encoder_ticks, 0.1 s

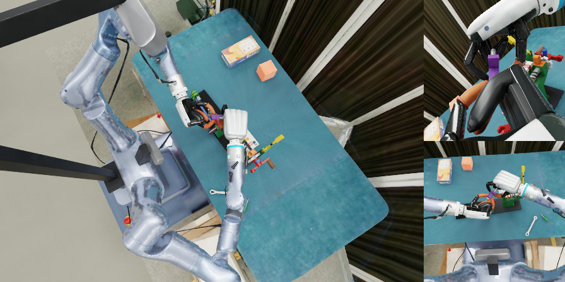R joints 25 -84 71 -109 140 13 117, 366 -5 300, -39 72 -58, 55 69 48, 17, tips -34 96 111, -58 112 138, -43 77 79, -57 76 66, -73 78 56. L joints -105 -60 48 -101 -72 -86 -82, 341 7 314, 85 -45 -28, -53 -71 -47, 14, tips 11 97 114, 35 117 140, 30 83 80, 44 81 69, 59 84 56. Camera 197 -224 1051, 12 20 -97, 87 -50 0
2335,1087,2851,810,3645,2190,3375,17,-34,96,111,-58,112,138,-43,77,79,-57,76,66,-73,78,56,857,1361,2590,895,1227,1074,1117,14,11,97,114,35,117,140,30,83,80,44,81,69,59,84,56

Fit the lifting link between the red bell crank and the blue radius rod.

2332,1103,2882,829,3660,2231,3384,23,-34,96,110,-58,112,138,-43,77,79,-57,76,66,-73,78,56,857,1362,2590,896,1227,1073,1118,0,11,97,114,35,117,140,30,83,80,44,81,69,59,84,56
